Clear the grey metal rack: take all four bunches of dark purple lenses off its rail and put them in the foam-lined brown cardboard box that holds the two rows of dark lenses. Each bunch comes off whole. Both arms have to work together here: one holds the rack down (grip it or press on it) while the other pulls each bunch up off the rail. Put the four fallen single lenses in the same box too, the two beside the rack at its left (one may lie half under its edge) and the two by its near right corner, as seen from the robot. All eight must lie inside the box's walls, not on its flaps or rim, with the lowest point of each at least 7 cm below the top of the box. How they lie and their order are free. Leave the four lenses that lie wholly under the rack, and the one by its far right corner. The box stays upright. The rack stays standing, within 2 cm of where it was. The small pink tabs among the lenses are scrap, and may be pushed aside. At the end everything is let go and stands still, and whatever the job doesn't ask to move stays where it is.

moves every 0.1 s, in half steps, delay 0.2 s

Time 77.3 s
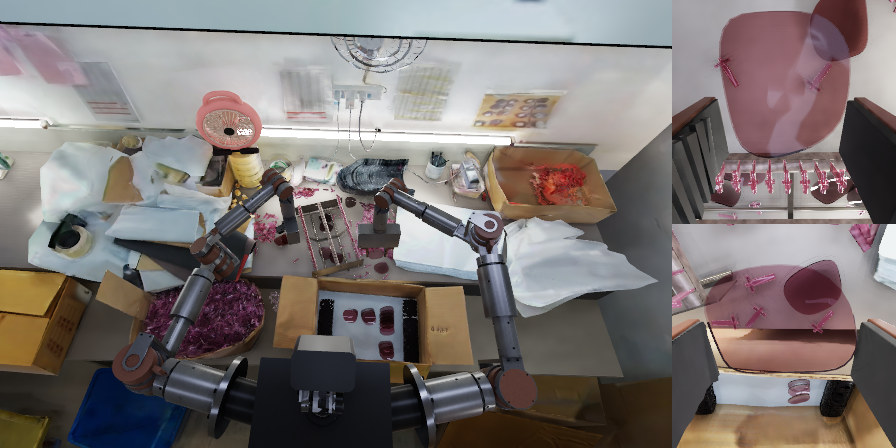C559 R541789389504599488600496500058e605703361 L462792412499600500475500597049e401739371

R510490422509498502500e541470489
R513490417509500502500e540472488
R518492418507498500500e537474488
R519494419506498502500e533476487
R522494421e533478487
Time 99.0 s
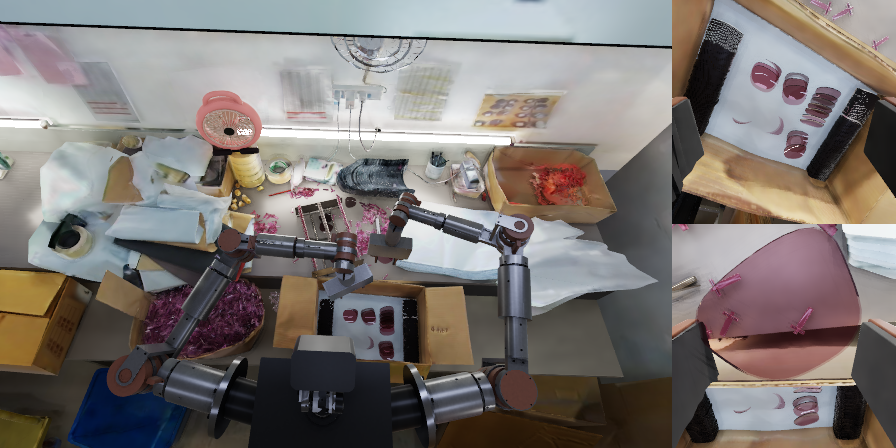C559 R549792387500600500599500487059e619702360 L513772362513598515580480556072e427709362

L345560706478380493500e401574537
L316576679478382499500e398572528
L305584643479392504500e408564518
L322582601481410505500e423554509
L357566562485434506500e442542503
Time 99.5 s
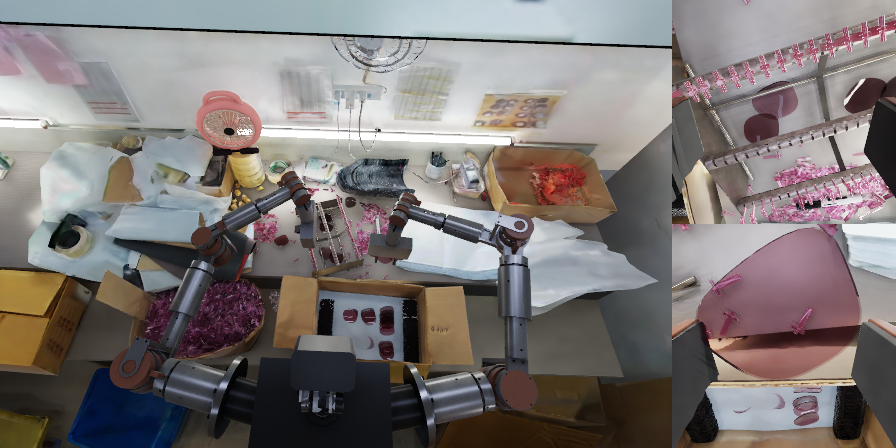C559 R549792387500600500599500487059e619702360 L471787413504600507482494598072e404726371

L411540530491462506500e464524500
L467516510496486502500e487508500
L495504504
hold
hold
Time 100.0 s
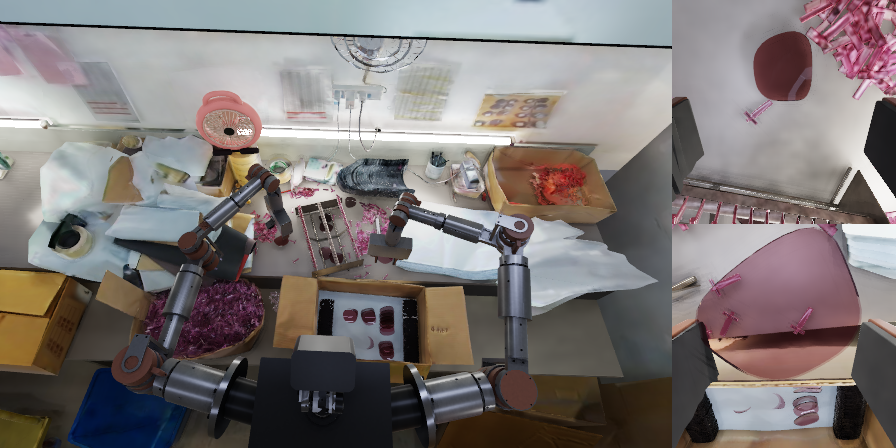C559 R549792387500600500599500487059e619701359 L450797422500600500451500587072e393733372

hold
R492494491500498500500e496494499
R471480465504496501500e487478497
R448466433510492500500e475460493
R442458405514488498500e466446489
R448458387516486499500e462436484
R464464382516486499500e463432479
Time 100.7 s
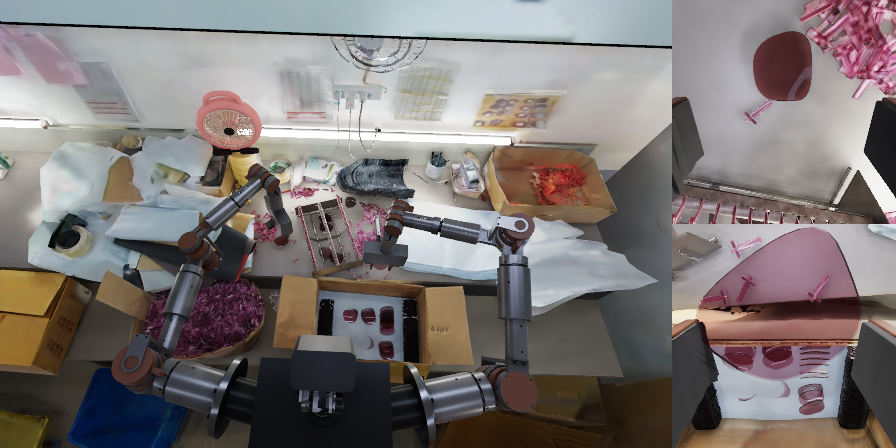C559 R541786373500600506600500491059e615694358 L450797422500600500451500587072e393733372

R485476391514488498500e464440478
R500484414511490499500e473452479
R504492448507494498500e483472487
R503496482e494490495
hold
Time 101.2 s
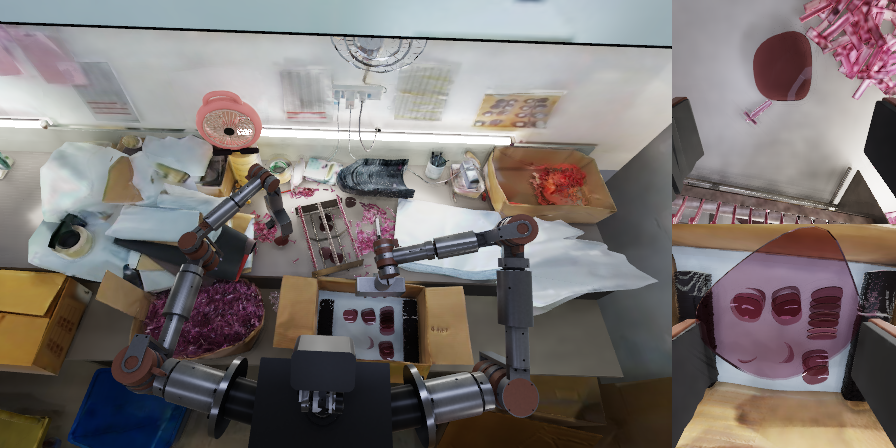C559 R536780349500599517600500500059e607682354 L450797422500600500451500587072e393733372

hold
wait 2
R498528496497502500500e491516508
R493598482493508500500e465560529
R491672456487510497500e436610544
R493714414482508497500e419646544
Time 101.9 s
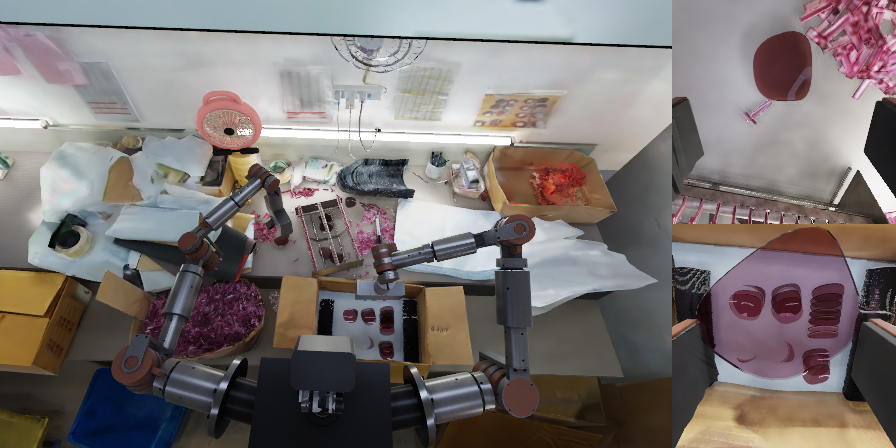C559 R535789348500599516600500497059e602688355 L450797422500600500451500587072e393733372

R498714380478506499500e417658530
R499674373479502501500e433640512
R502606408486500502500e459592501
R504540458493498500500e484536498
R502508491
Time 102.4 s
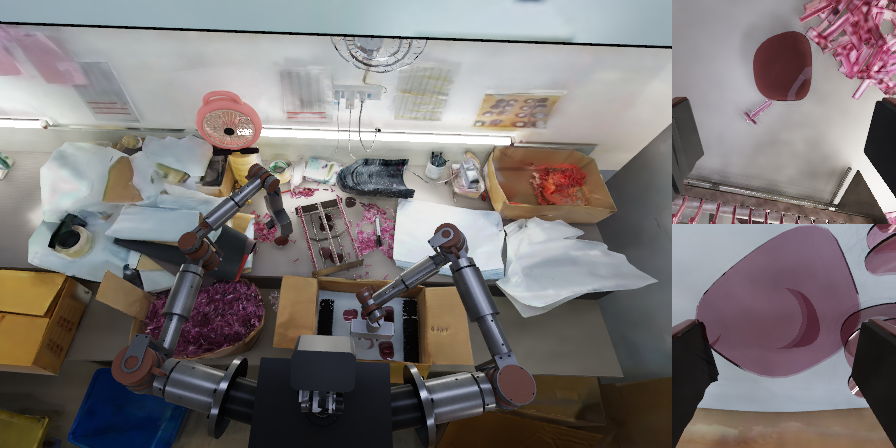C559 R534835322500600500600500492059e586717362 L450797422500600500451500587072e393733372

hold
hold
hold
L502532501e500518497
L504594501e503550492
L504606495e504554491
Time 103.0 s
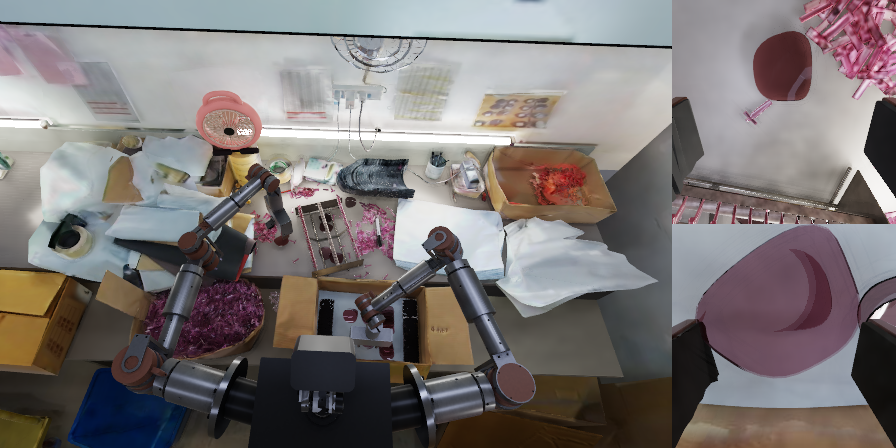C559 R534836321500600499600500492059e585721362 L451799423500600500451500587072e394735372

L500554493e501528496
L500512497
hold
hold
hold
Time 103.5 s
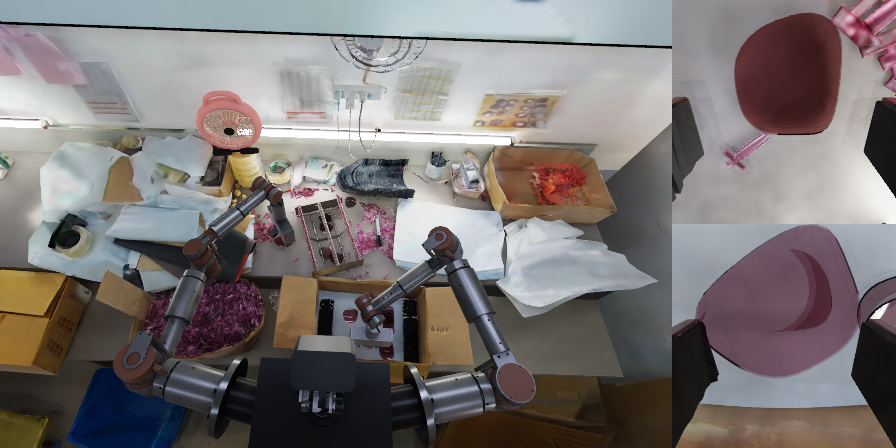C559 R534836321500600499600500492059e585721362 L452813422500600500451500587072e394742370

R500512500 L497512500500500500495
R500524500 L497522500500500500495
R501516498 L498516499500500500493
R501514498 L498508499500500500494
R500520500 L497508500
R501518498 L500508500
R501514498 L500506500
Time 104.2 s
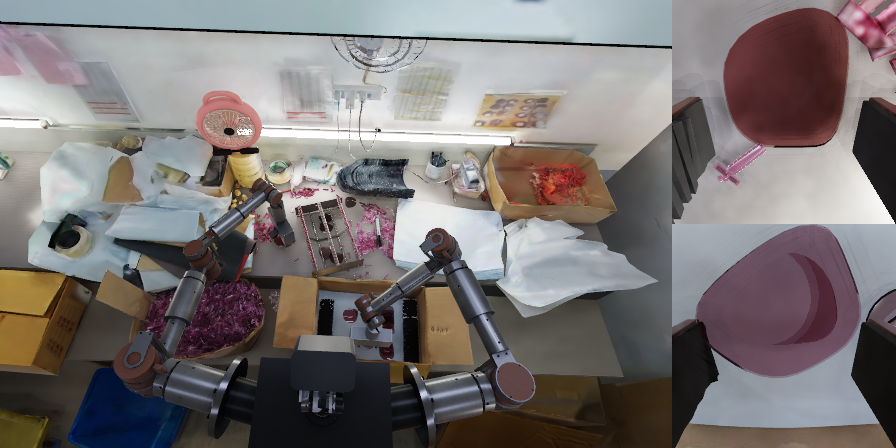C559 R534841322500600499600500492059e584724362 L451816422500600500451500587061e394743370

R500508500500502500514e507518500 L500502500500500500495
R500502500500502500513e507514500 L500500500500500500495
L498502499500500500493
L498502499500500500493
L500500500500500500493
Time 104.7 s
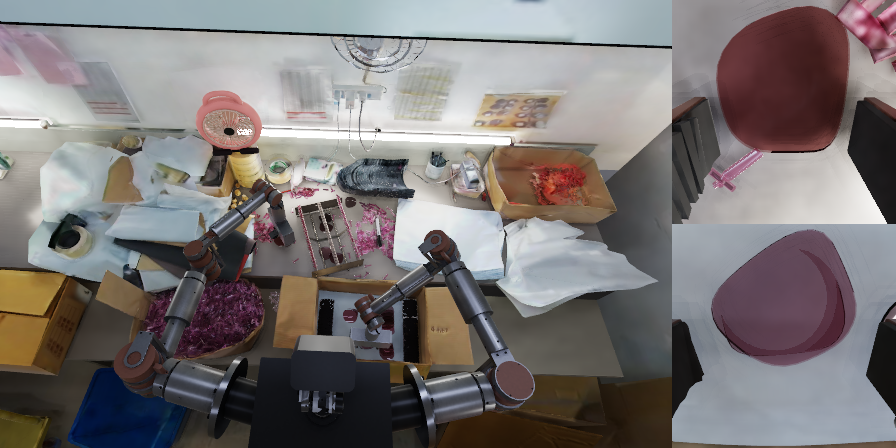C559 R534843322500600499600500492072e585727362 L451817422500600500451500587053e394743370

L499500502500500500493
L497498500500500500493
L500500500500500500495
L500500500500500500495
L500492500500500500507
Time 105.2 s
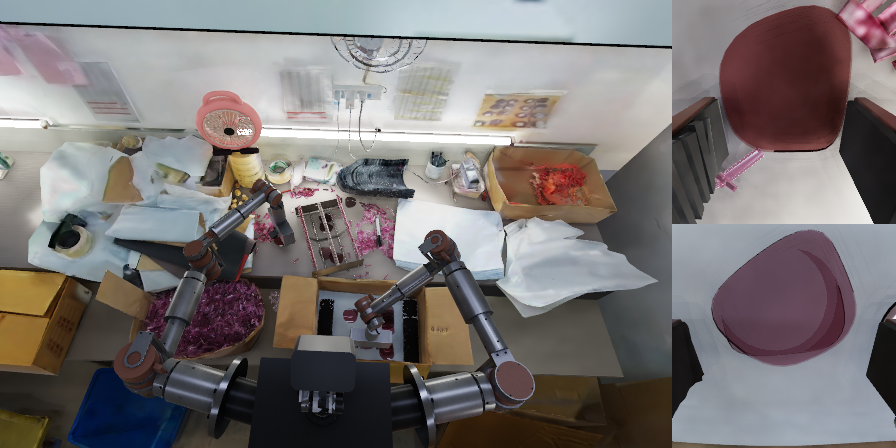C559 R534843322500600499600500492072e585727362 L451816422500600500451500587049e394743370

L500484500
L500478500
L500472500
L500472503
L500472503
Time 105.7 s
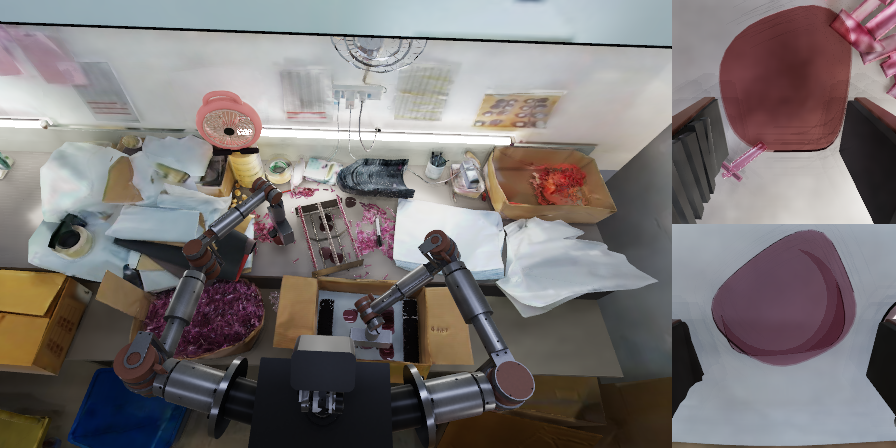C559 R534843322500600499600500492072e585727362 L451813422500600500451500587049e394741371

L500472500
Re507512500 L500482500
Re507514500 L502482501
L502476501
L500474503
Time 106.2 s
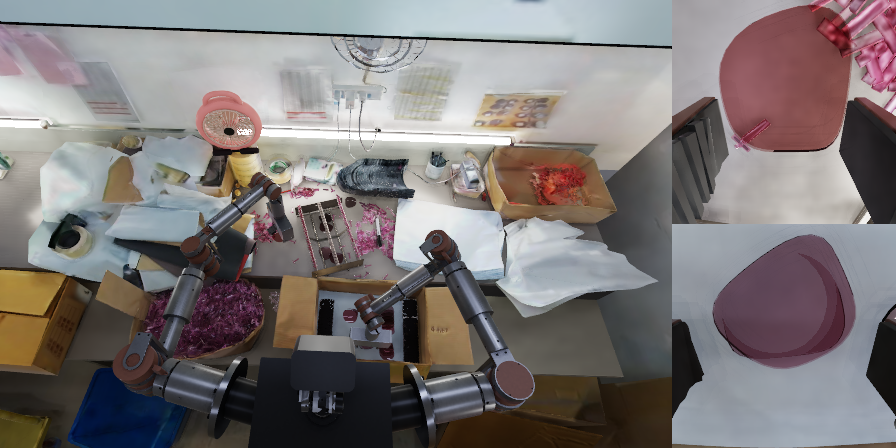C559 R534843322500600499600500491072e585728362 L451807422500600500451500587049e394738371

L499476502
L500480500
L500482500
L502484501
R498490499 L502480501
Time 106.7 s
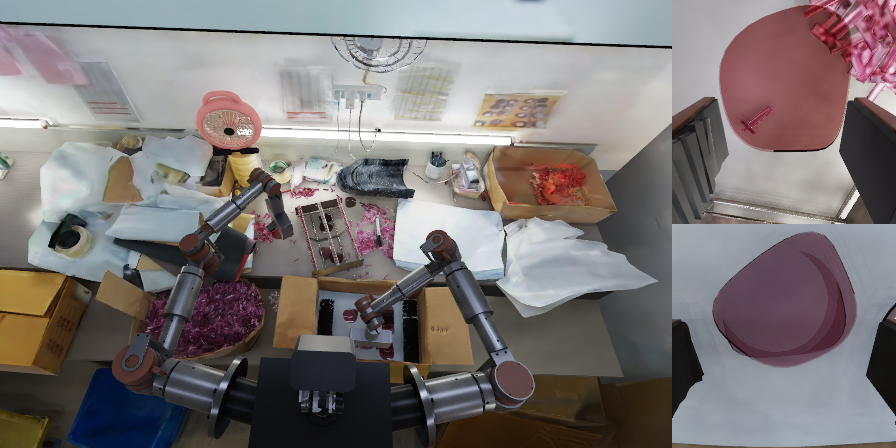C559 R534843322500600499600500491072e586728362 L451801422500600500451500587049e394735372

R500478500 L500474500
R500474500 L499472502
R499474502 L500472503
R499474502 L502472501
R499484502 L500482500
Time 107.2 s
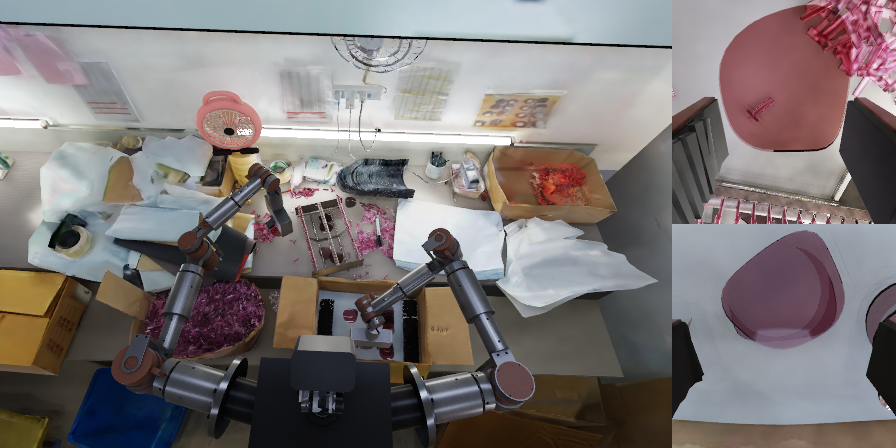C559 R534838321500600499600500492072e586726362 L451794422500600500451500587049e394732372

R499496502e506504502 L500494500
Re504508501
hold
hold
hold
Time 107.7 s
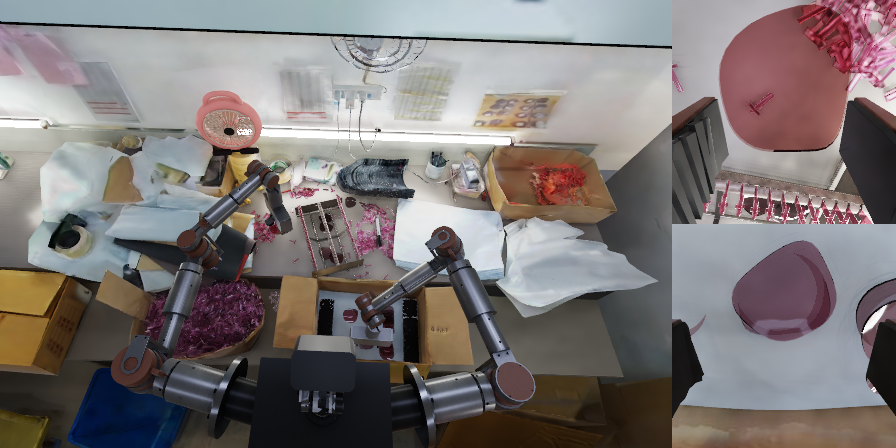C559 R534836322500600499600500491072e589723363 L451792422500600500451500587049e394730372

R508492509e509490502
R529466527502502497500e535468504
R557430551503504492500e568438504
R573398563500506493500e600412498
R584372564502508494500e622394485
R590358551502506497500e637392466
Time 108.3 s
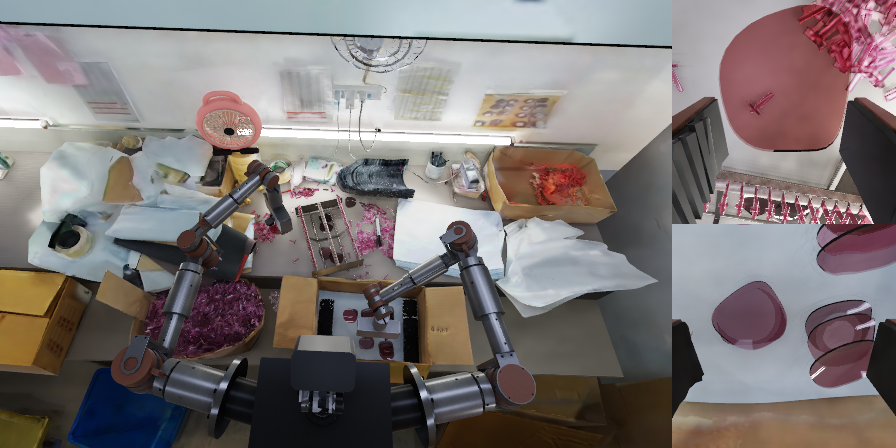C559 R545822330505600499599495490072e602712361 L451792422500600500451500587049e394730372

R587350534500504503500e644394447
R581354512501502506500e643406431
R571370496501498508500e628428424
R558392487501496508500e608446424
R542420484502498507500e580466438
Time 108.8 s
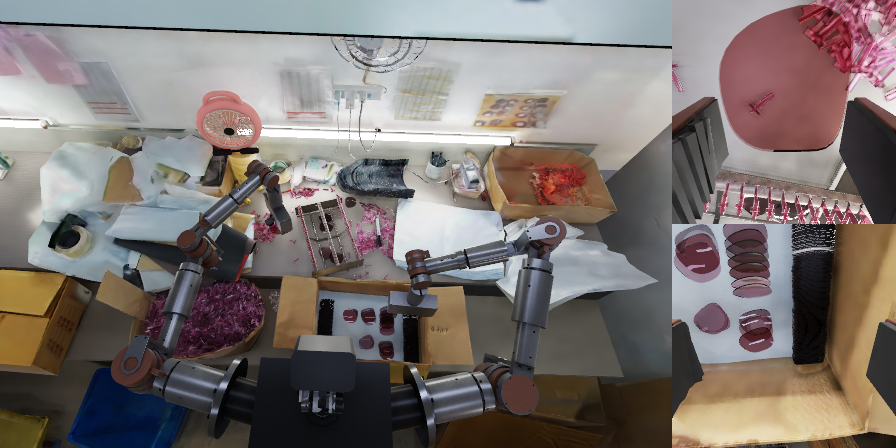C559 R568785335504600498599496490072e634689351 L451792422500600500451500587049e394730372

R523454490502498507500e548484461
R508484496e519494485
hold
hold
hold
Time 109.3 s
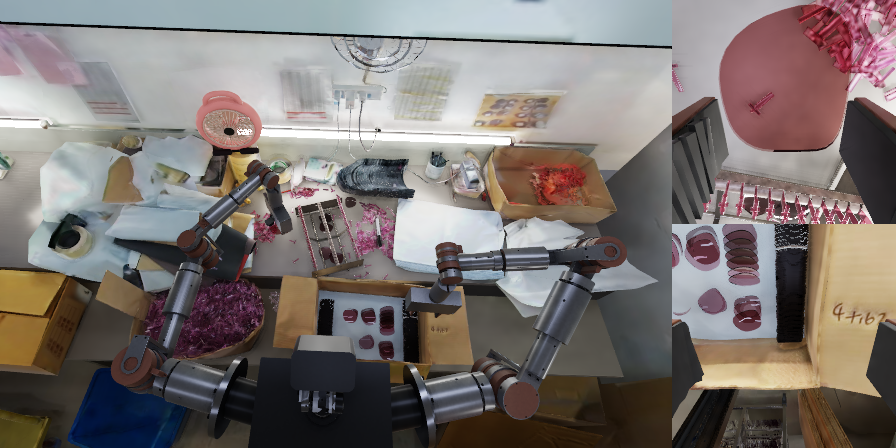C559 R574774332500600500600500492072e649683340 L451792422500600500451500587049e395730372

hold
L518496493502508501500e510496500
L559484472506530499500e528488499
L612468439508558499500e548480496
L647460403510584500500e574470491
L666458365513602503500e587464486
L664464331514614505500e595458477
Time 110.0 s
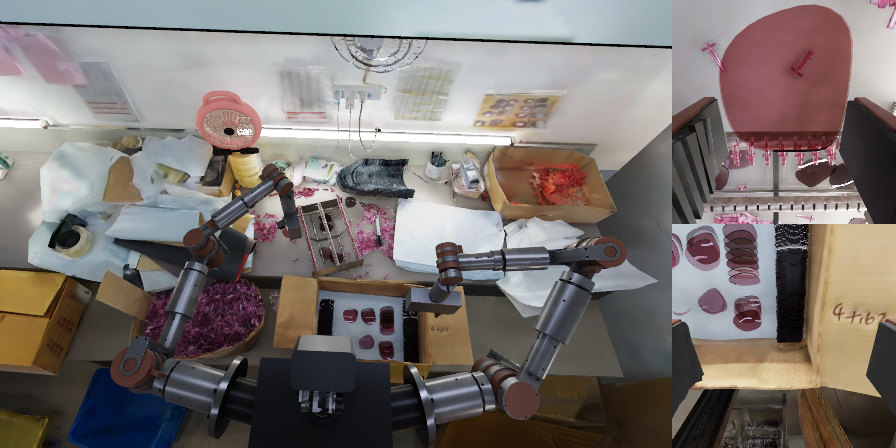C559 R574774332500600500600500492072e649683340 L472786409502600505491495599049e404726371

L648476303514622508500e601456469
L616490289513622513500e600458461
L575504293512616517500e594460456
L542514310511604519500e584466453
L516520341508588519500e571472456
